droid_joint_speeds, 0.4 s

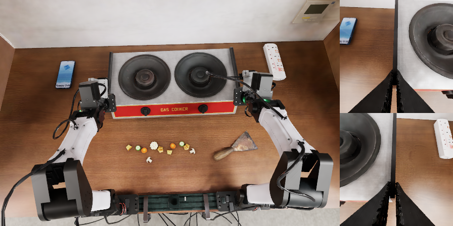R joints -5 91 57 -18 -3 -4, 414 -274 121, 62 0 -78, 1 -100 0, 8. L joints 4 91 53 -12 2 3, 408 272 117, 64 0 -77, 1 -100 0, 8. Camera 31 23 899, 36 -1 -93, -3 -100 -1

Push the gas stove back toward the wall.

[-0.03, -0.35, -0.33, -0.02, -0.02, -0.03, 1.00, 0.04, -0.36, -0.30, -0.06, 0.04, 0.03, 1.00]
